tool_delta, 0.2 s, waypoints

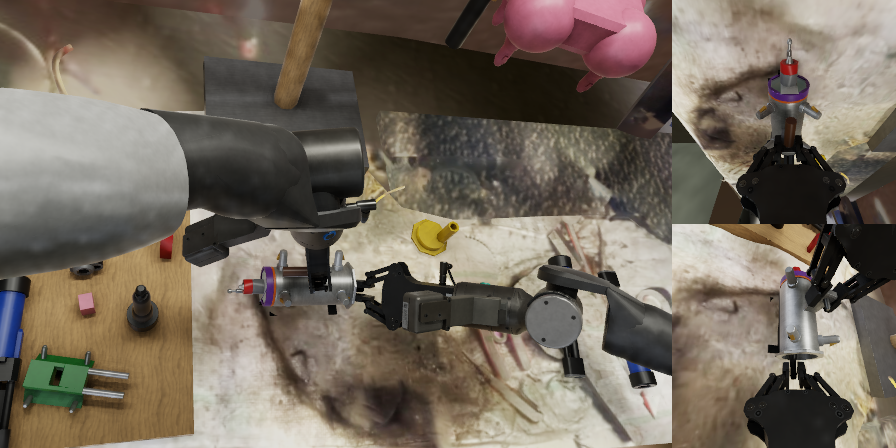R 230 678 265, -75 61 27, -10 -50 86, 12. L 156 620 260, 26 96 3, -12 0 99, 18. Camera 707, 25 85 46, 96 -28 0

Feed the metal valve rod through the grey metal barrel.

R500500500500500500509 L500500500500500500482
